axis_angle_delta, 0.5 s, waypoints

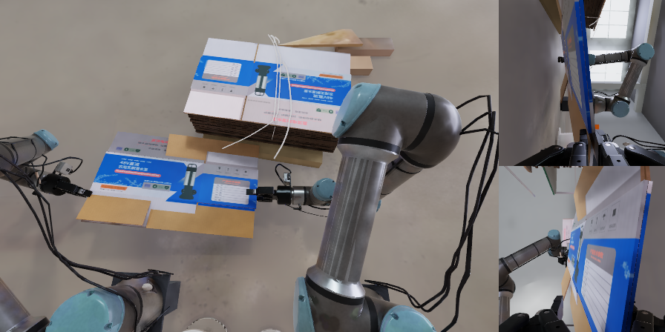R 371 17 94, -1 100 -2, 0 -2 -100, 66. L 330 604 165, -22 -98 0, 1 0 100, 11. Camera 124 -19 999, 38 4 -93, 5 -100 -2

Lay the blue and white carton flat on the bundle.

right position: 0.0 0.0 0.0; gripper: 6.6
left position: -0.3 0.3 -3.6; rotation: 1.00 0.07 0.02 0.4; gripper: 0.0
